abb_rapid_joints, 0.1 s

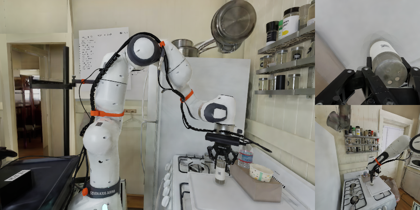R joints -6 8 8 -129 -3 135 -41, 531 17 138, -1 -2 -100, -70 72 -1, 44. Camera 65 -615 491, 22 97 -9, 98 -21 4
MoveAbsJ [-5.5,7.6,7.9,-128.9,-2.8,135.4,-40.6], vmax, fine, tool0;
g_MoveTo 43.5;

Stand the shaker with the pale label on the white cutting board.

MoveAbsJ [-5.8,8.5,8.3,-127.5,-1.5,135.6,-42.6], vmax, fine, tool0;
g_MoveTo 3.2;
